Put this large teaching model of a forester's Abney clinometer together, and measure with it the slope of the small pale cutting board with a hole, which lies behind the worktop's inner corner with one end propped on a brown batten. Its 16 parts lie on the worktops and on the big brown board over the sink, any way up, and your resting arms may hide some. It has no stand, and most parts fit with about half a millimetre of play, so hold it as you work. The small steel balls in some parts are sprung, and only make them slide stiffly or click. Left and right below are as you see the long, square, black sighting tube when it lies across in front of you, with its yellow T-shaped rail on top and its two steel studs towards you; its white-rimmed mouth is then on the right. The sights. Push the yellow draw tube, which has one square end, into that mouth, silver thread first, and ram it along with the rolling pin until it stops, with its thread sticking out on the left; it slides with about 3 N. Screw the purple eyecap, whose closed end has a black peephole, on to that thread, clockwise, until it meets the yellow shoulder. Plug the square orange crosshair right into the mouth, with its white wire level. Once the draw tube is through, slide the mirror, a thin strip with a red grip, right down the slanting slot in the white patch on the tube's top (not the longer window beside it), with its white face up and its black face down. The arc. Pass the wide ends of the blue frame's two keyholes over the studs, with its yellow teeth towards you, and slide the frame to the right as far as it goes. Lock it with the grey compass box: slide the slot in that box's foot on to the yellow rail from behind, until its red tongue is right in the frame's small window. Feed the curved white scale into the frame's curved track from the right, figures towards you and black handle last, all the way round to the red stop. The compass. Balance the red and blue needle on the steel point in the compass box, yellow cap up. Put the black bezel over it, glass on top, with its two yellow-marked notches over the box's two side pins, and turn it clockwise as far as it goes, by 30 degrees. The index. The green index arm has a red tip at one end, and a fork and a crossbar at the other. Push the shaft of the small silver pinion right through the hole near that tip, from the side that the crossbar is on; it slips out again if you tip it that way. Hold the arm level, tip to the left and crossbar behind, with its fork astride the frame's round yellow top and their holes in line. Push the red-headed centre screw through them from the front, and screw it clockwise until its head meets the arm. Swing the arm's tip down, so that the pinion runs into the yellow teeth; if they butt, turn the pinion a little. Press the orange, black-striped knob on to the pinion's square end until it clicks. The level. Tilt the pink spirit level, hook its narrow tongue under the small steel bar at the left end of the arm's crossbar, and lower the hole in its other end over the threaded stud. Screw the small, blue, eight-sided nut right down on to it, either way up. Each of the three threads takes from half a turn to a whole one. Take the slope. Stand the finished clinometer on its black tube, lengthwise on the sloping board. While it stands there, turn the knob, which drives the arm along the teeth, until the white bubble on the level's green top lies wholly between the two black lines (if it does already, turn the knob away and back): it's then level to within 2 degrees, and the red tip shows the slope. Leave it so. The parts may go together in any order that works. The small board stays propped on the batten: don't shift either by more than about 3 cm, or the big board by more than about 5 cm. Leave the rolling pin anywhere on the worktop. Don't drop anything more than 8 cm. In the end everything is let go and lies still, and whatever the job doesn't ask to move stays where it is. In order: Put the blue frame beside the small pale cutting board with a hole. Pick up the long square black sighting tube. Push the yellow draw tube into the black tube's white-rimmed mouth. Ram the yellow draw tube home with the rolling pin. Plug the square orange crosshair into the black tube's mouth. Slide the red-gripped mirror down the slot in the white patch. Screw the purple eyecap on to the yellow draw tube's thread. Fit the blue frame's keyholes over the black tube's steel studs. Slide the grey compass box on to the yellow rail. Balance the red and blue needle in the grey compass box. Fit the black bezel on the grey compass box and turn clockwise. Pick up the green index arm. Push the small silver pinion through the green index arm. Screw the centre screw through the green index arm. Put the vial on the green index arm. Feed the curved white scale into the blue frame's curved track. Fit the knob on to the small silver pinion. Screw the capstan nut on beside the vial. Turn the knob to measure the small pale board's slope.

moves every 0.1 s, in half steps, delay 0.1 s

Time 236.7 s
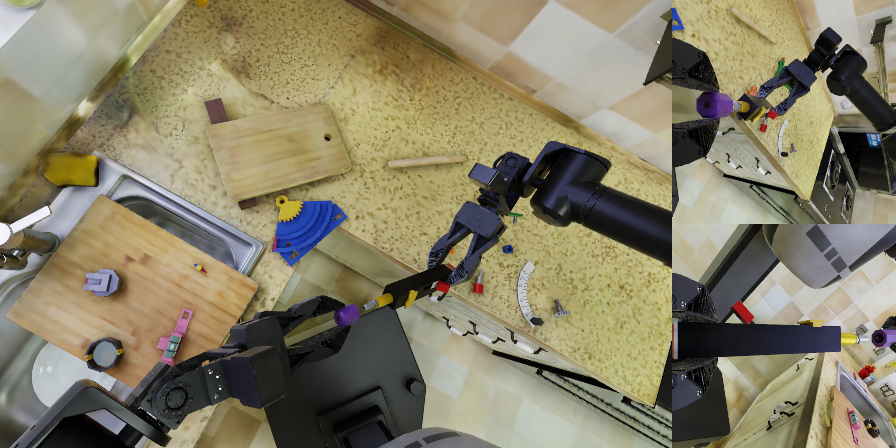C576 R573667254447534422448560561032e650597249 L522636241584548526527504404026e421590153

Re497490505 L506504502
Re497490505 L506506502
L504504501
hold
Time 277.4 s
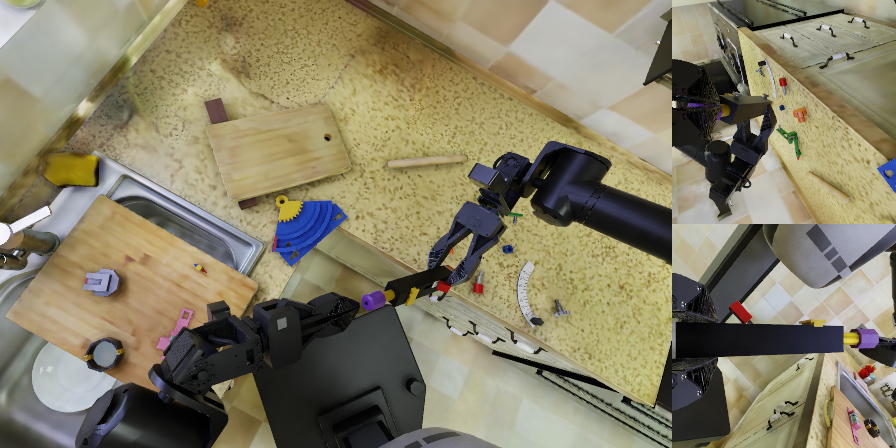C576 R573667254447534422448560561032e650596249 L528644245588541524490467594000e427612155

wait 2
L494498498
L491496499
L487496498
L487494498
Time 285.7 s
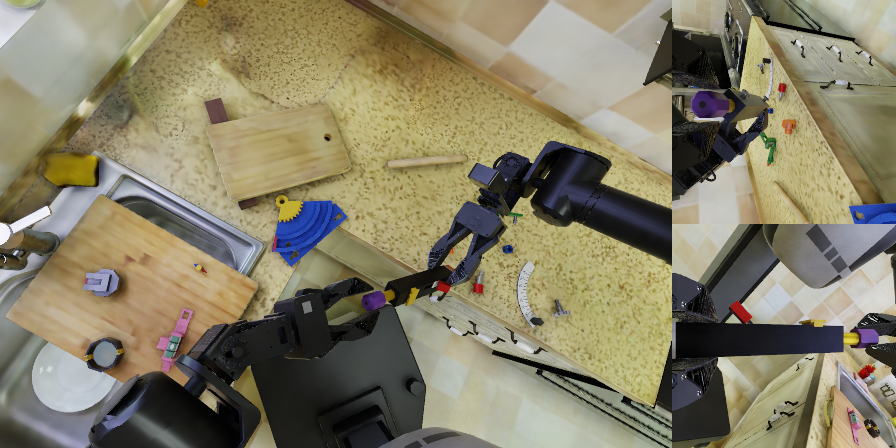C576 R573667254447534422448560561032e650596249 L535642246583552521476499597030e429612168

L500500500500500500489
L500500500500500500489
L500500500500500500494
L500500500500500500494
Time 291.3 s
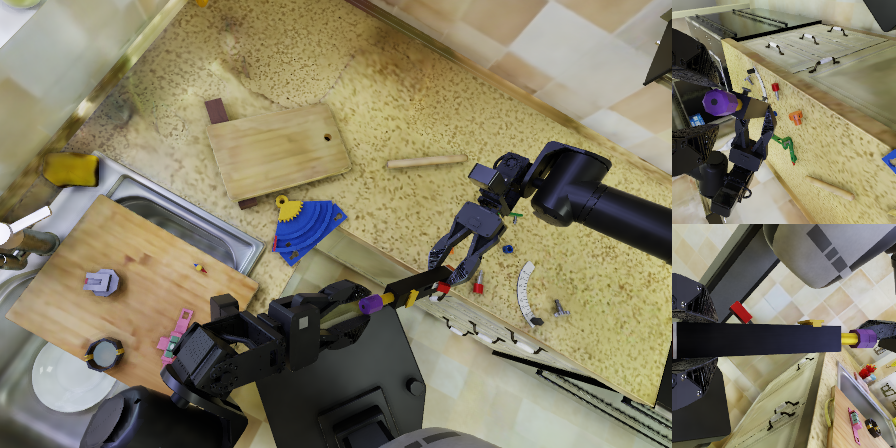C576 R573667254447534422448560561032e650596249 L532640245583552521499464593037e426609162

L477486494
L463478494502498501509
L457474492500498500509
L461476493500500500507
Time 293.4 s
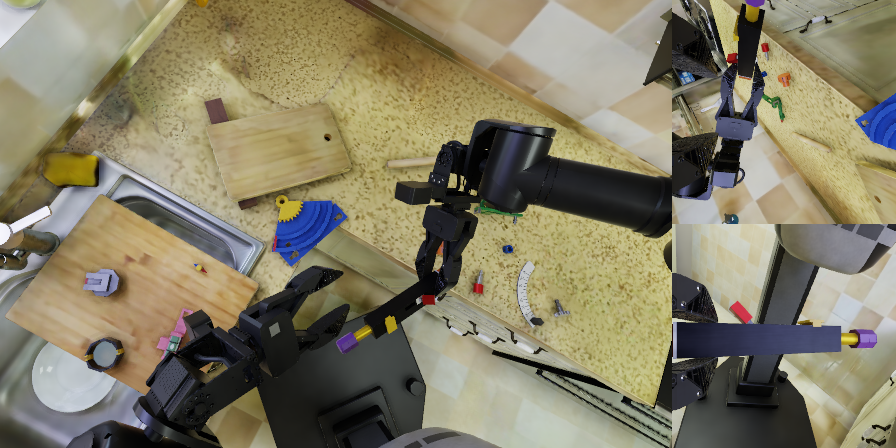C576 R569666249495554416465578552032e630587263 L522638252577545545476456586055e424604151

R498486506519476472490 L501514513505486496500
R501484513523476474490 L501514513505486496500
R498480513522474479490 L502514511504488498500
R497478518525474481490 L502512511504488498500
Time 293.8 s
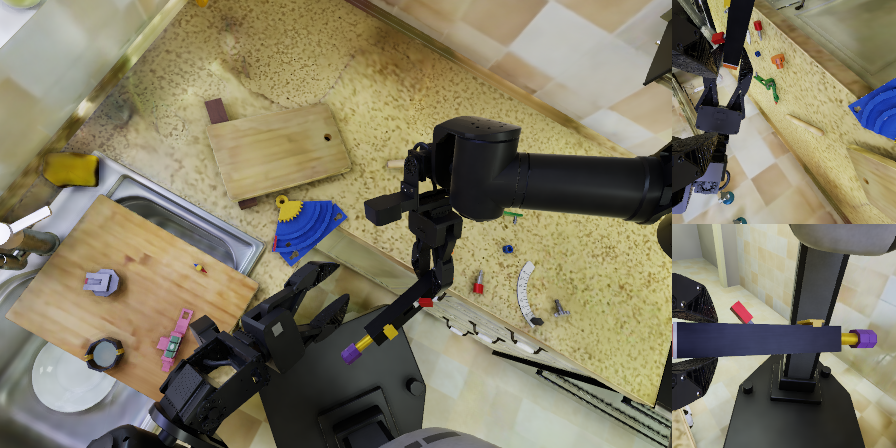C576 R568662251522564427469576557032e615576267 L521640256572542555465452581055e424605150

R498478520525474481490e434438501 L502512511505486496500
R497478522525476485490e439436497 L503512509505488496500
R498478528525480488490 L504510508504490498500
R499484523520484492490 L503508507502492497500
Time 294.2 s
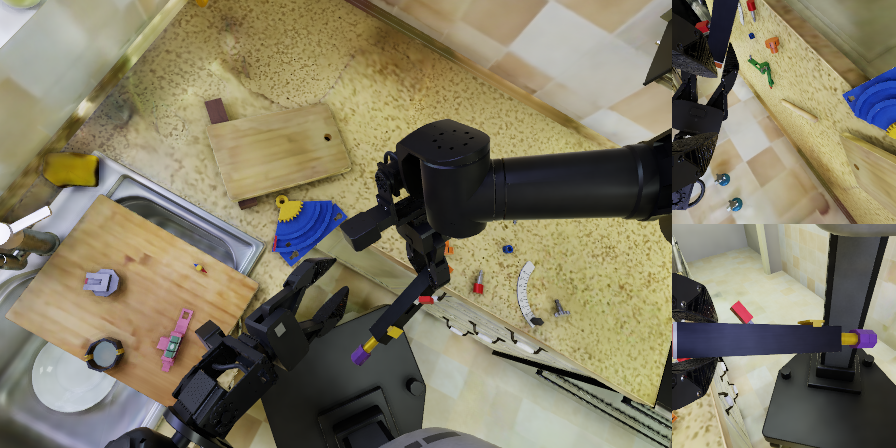C576 R567658254539571441467570563032e605567267 L521642258568538563458450576055e425607149

R497484522519484494490 L504506505502492497500
R497482525519484494490e461452486 L503506507504490498500
R495480525521484495490e458448483 L504506505504492498500
R495478528521484495490 L505508503504492498500
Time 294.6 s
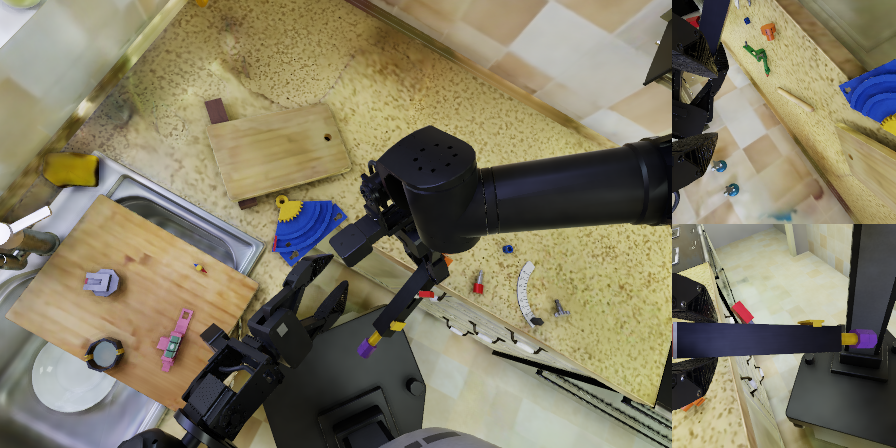C576 R566655258547576455462563567032e598560265 L521643260564536568452449571055e425608149

R493480527519484496490 L501508506504492498500
R493482527518484498490 L502506504501492498500
R494486523516488499490 L502504504501494498500
R494484523514490500490 L505504503502494497500
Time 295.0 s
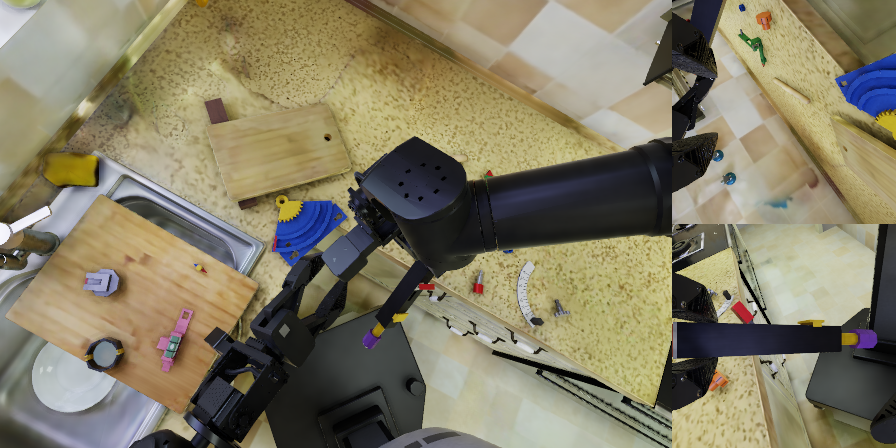C576 R564651262553579470455556570032e593553262 L520644262560533573447448567055e426610149

R492482526516488501490 L502504504504494498500
R488480528519486501490 L502506504504494498500
R487482525518486503490 L502506504503494499500
R487484525517486504490 L503506502501492498500
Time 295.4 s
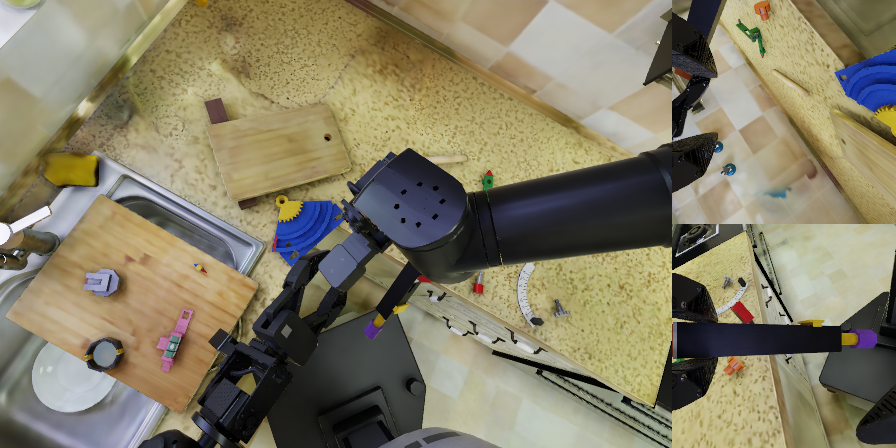C576 R562648266555582483449549571032e591549260 L520645263557531576444447563055e427612149

R488484528517486504490 L501504503502492497500
R485484529517486504490 L503504502504494498500
R485484529517488504490 L502506504504494498500
R485486529515488506490 L501506503501492498500
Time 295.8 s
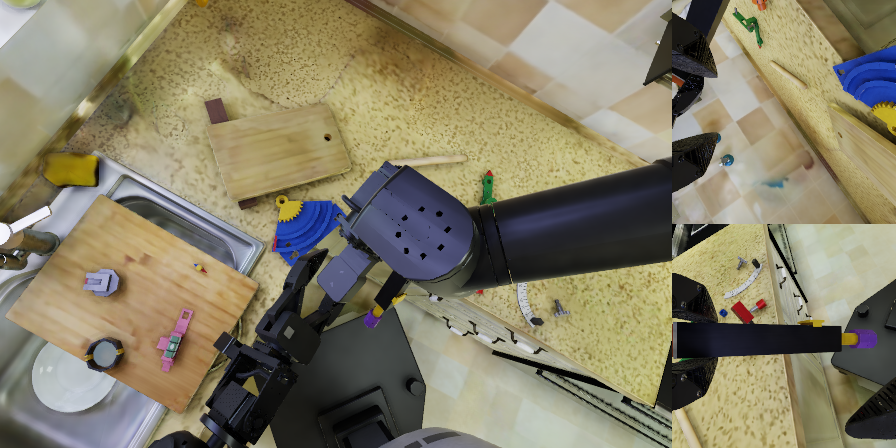C576 R559645270553585497440540569032e590545258 L519645264552528580439446558055e428614149

R484486530515486506490 L499506504501492498500
R482486529515486506490 L502504504504492498500
R482486529515486506490 L502506501504494498500
R481488528516486509490 L502508501501494498500
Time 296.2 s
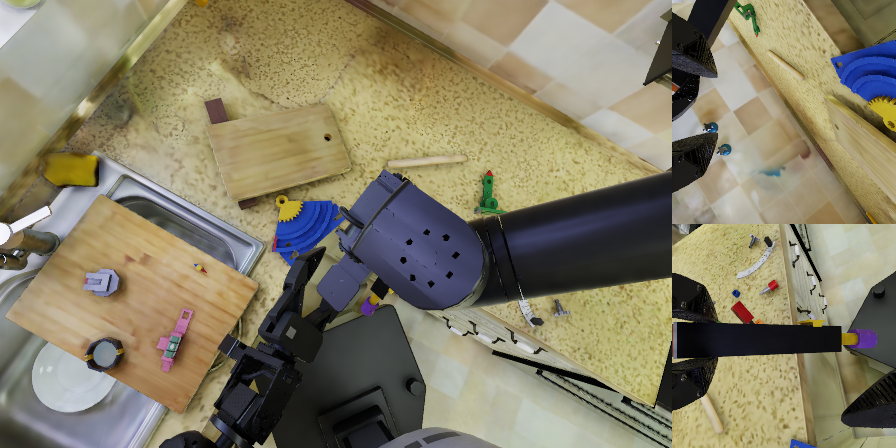C576 R556643274550586509433532567032e591542257 L519646265548526584436445554055e429616149

R481488528515486510490e518500503 L499504504504492498500
R481488528515486510490e520504506 L501504503504492498500
R482492526512488511490 L502506501502492497500
R480494525512488511490 L501506503503492499500
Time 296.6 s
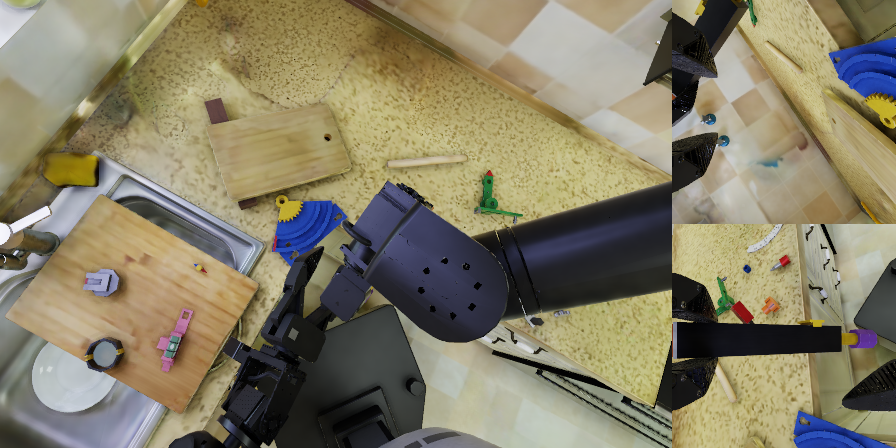C576 R552641279543588521425522562032e593542257 L518647266544523587433445549055e430618149

R478492528512488511490 L501506503503492499500
R475492529514486512490 L502504501504492498500
R477492526513488514490 L502504501504494498500e502504508
R479492524511488512490 L502506501502494497500e500502510
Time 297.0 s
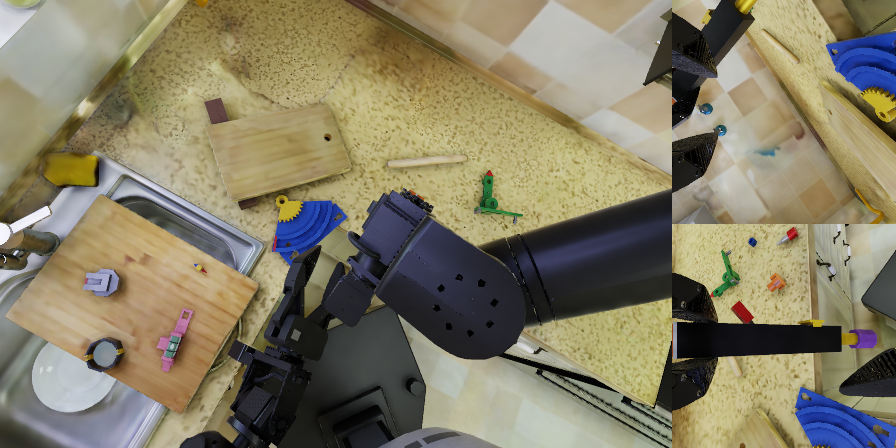C576 R548641283534589531418512556032e595541257 L517648267539521590429444543055e431620149

R476492527511488515490 L498504503503492499500
R473494528511486515490e526510508 L499504502503490499500
R477494526510488514490e523512509 L502504501504492498500
R476500520507488515490 L503504499502494497500
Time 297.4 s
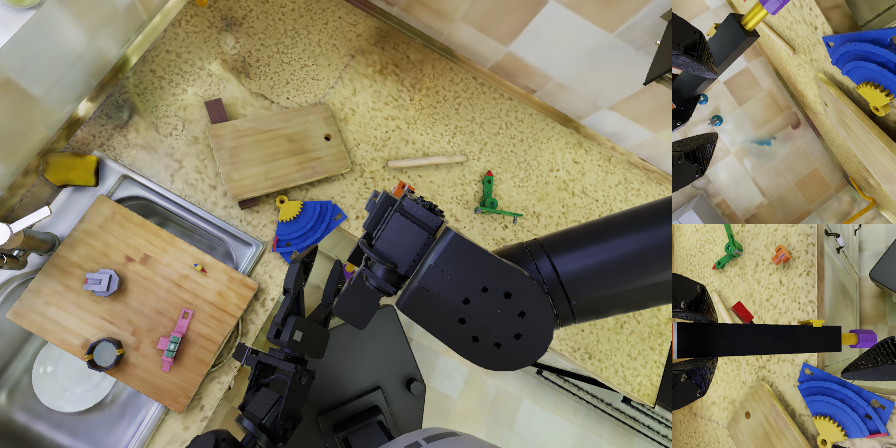C576 R543640287523589539412501548032e599541257 L516648267533518593426443537055e432622150

R474500521509488516490 L499506502504492498500
R472500522510488517490 L499504502504490498500
R478500521509490516490 L500508500501492498500e500502514
R479500520507490515490 L500506500503492499500e499498516
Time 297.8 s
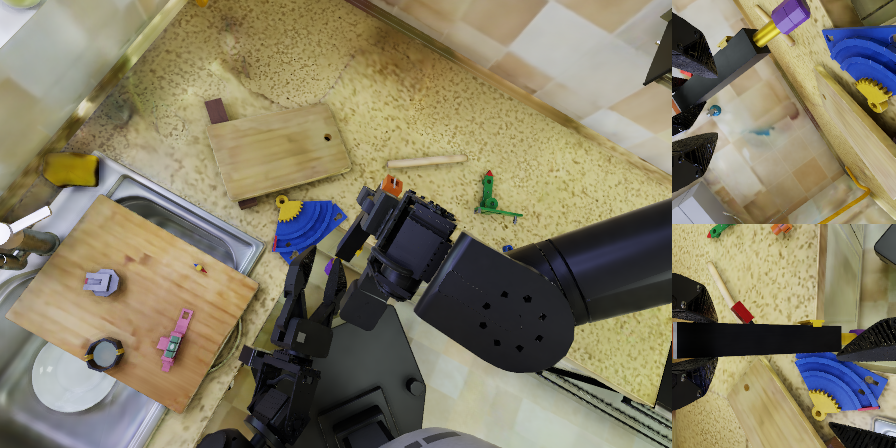C576 R537641290508589545409489539032e604543258 L515649268527515595423444531055e434624151

R475502519507488517490 L498504503504492501500
R472502520506486519490 L499506502504492498500
R480502518505490513490 L499504502504494498500
R479502517507490515490 L500508500503492499500
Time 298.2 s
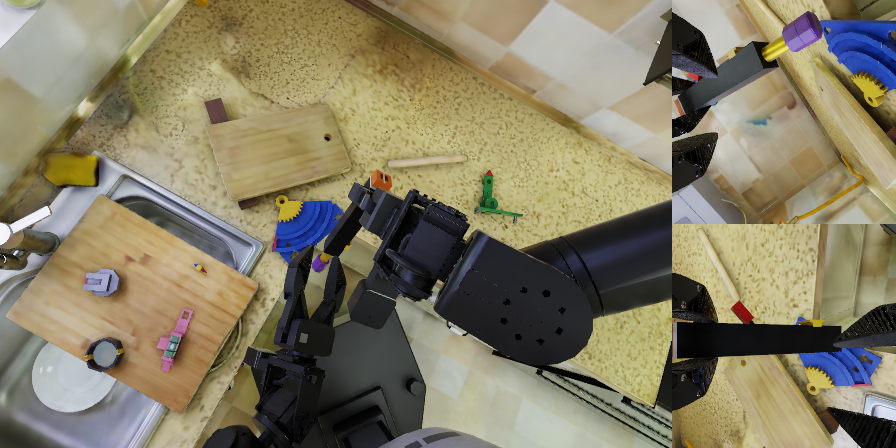C576 R533642292496588548408479532032e608545259 L514649268522513597421443525055e435625152

R473504515509488518490 L499508502504490501500
R474504513506488519490 L501510503504490498500e506508519
R480502511504492515490 L499510502503492499500e500500522
R480500511507492515490 L501506503503494499500
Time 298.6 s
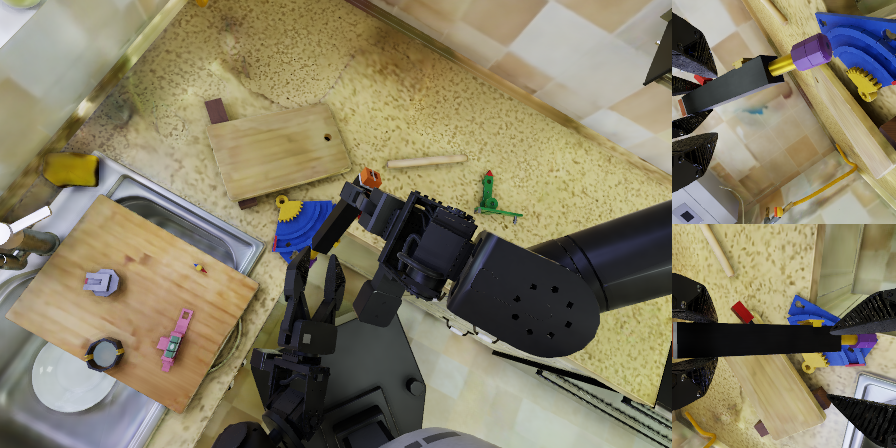C576 R528643293483585550408468523032e612548260 L513651269515510598420443518055e436628154

R479502510507490515490 L499508504503494499500
R482504509507490515490 L499510504503494499500
R483502507505492513490 L501510503503494499500
R484502506505492511490 L501508503503494499500e504502519
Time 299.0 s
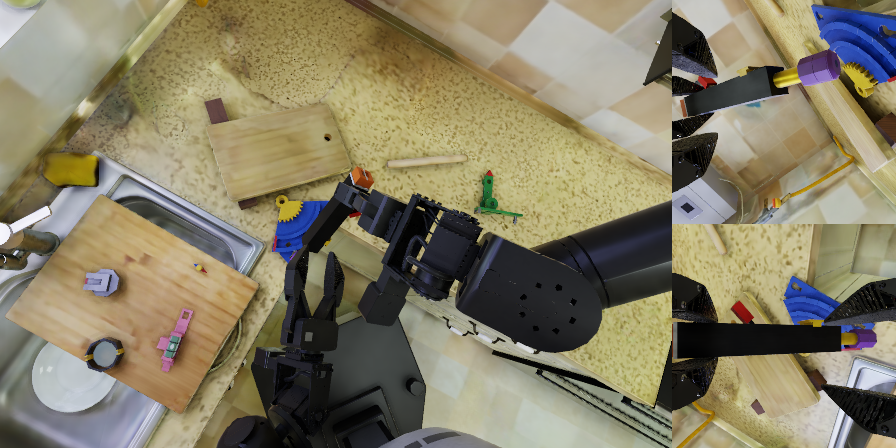C576 R524644294471581550410458515032e615551261 L512652270510507599419443512055e438629156

R487498508504496508490 L502506501e499496523
R490498508504496508490 L501504503502498501500
R488498506506494509490 L499506504503496499500
R488500506506494509490 L499506504503494499500
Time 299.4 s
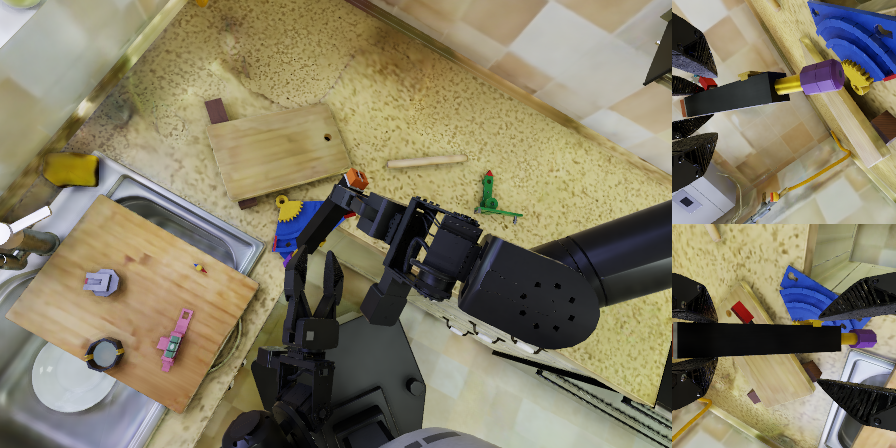C576 R522645294465579551412454511032e617553262 L511654271507506600419443509055e438629159

R489502505506496509490 L501506503
R488500506506496509490 L501506503500496500500e500498517
R491498506504496508490 L499506502e498496520
R493498507504496508490e513514502 L503504502502498501500
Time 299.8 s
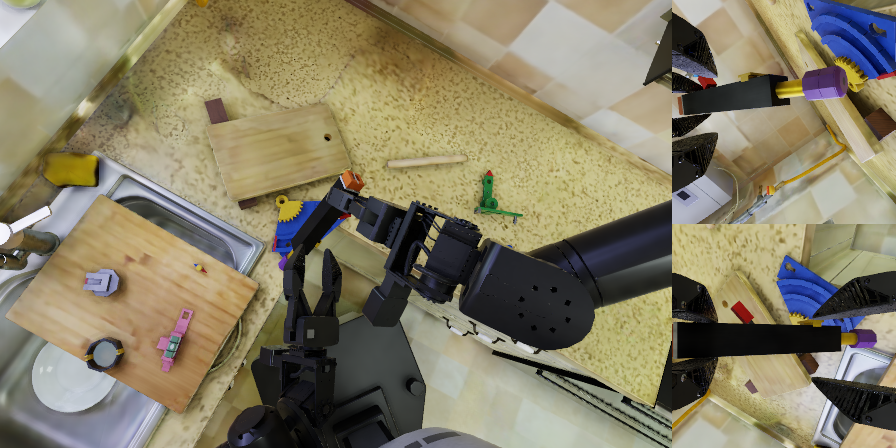C576 R520646293461577551413451508032e618554262 L511655271503505600418443506055e439630160

R491498506504496508490 L501504503
R491498506503496507490 L501504503503496499500
R491496506504496505490 L499504502
R492494509505498506490 L502504501e500498514
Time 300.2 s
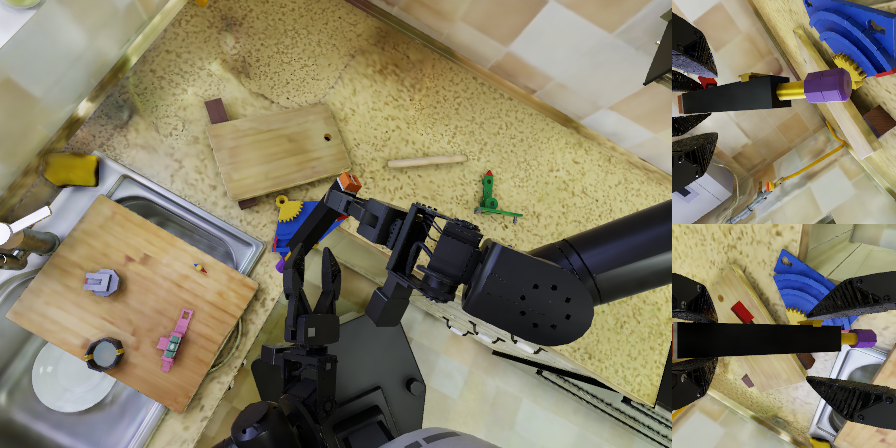C576 R519647293457575550415448505032e619556262 L510655272501504600418442503055e439631162

R490496508505496506490 L499504502500498500500e499494516
R489498505504496508490 L499504504502496501500
R492498504504496508490 L501504503
R493496507504496508490 L502506501502498501500
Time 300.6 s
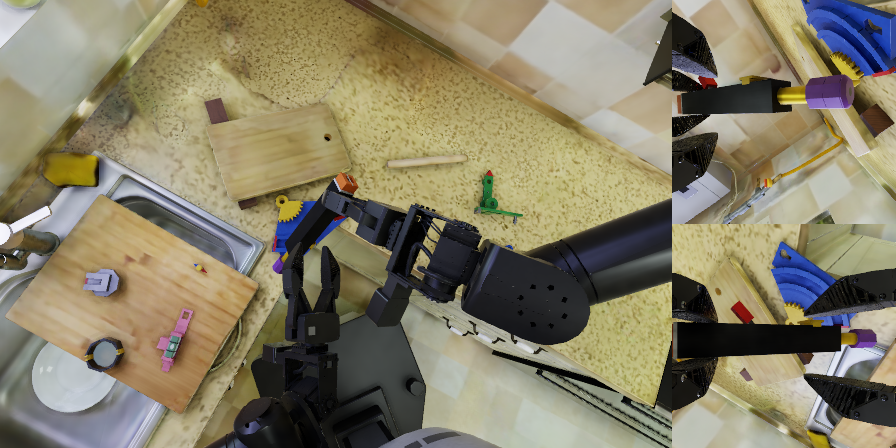C576 R518648293454573550416445502032e620557263 L510656272499504600418443501055e440630164

R491496506505496506490 L499504502
R493496507504498505490 L502504501
R495494507 Le500498510
R497492508 Le500498510
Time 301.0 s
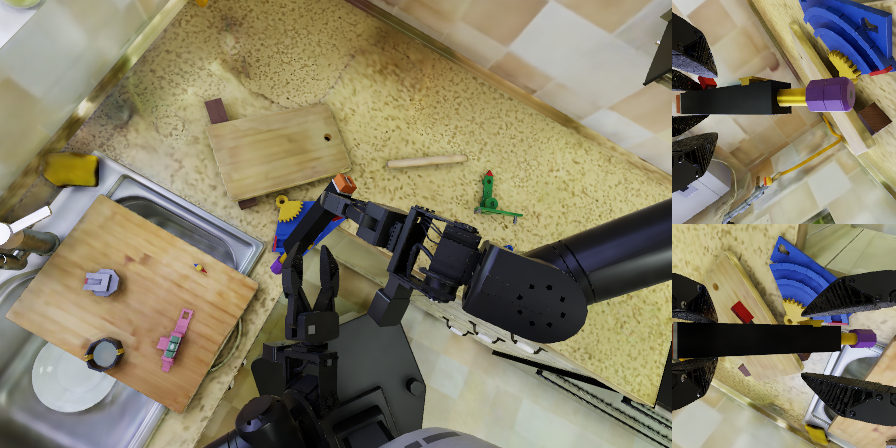C576 R517648292451572549417444500032e621558263 L509657272498503600419442500055e440631164

R497490508 L503498499
R497490508
R496490509
R497492508
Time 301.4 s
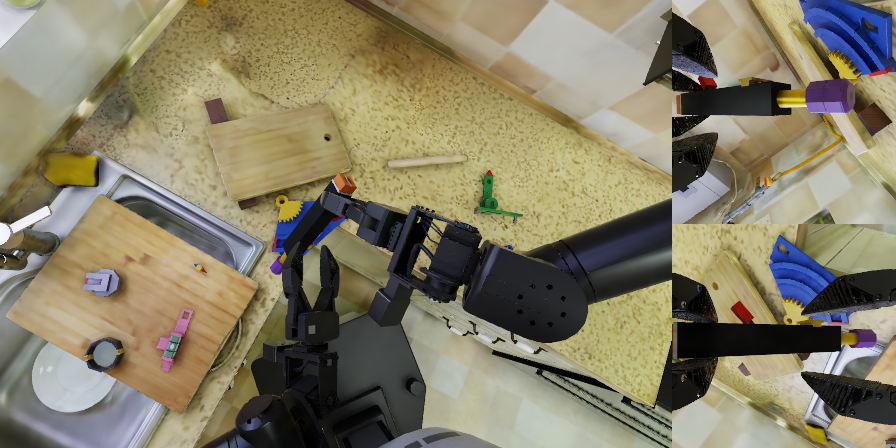C576 R517648292451572549418443500032e621559263 L509657272498503600419442500055e440630165

R498494506
R498496503
R499498502
hold
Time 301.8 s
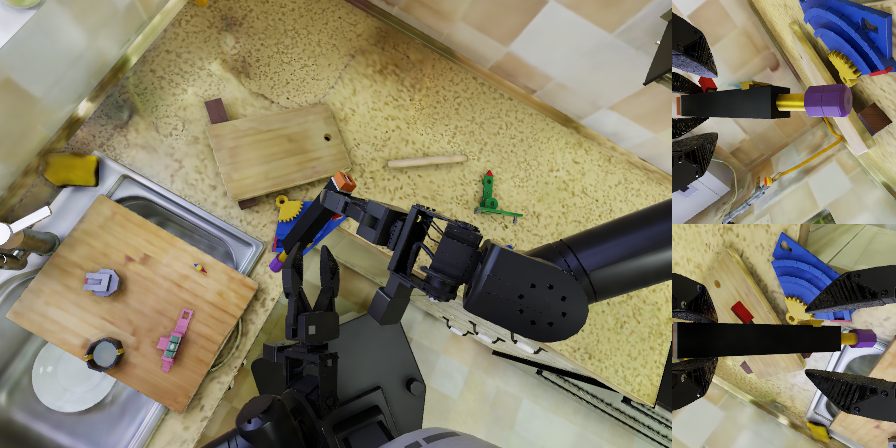C576 R516647293450571550418443499032e621559263 L509657272498503600419442500055e440631165

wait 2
L501502516501498498495
L501502530499498497495
L498500538
L498496535
L497500529
